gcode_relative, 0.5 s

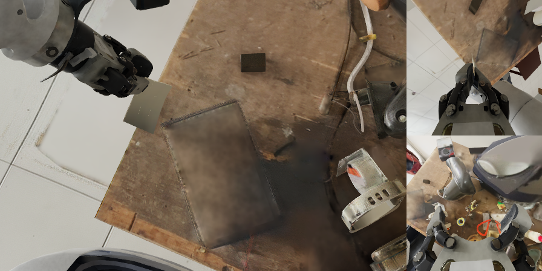R 453 -433 223, 73 33 -59, 40 -92 -1, 126. L 393 47 77, 11 -49 -86, -57 -74 35, 1. Camera 206 -143 705, 23 15 -96, 33 -94 -7

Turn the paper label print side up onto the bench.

T2 G91 G1 X8.7 Y-30.9 Z8.4 A22.4 B-14.6 C-14.6 S0.0
